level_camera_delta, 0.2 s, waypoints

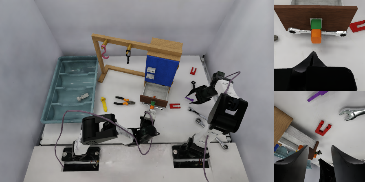R 343 845 472, -31 92 24, 34 34 -88, 45. L 87 876 380, 25 18 95, 97 -1 -25, 0. Camera 942, 1 85 53, 100 -1 0

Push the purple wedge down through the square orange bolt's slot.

R524507521491529499501
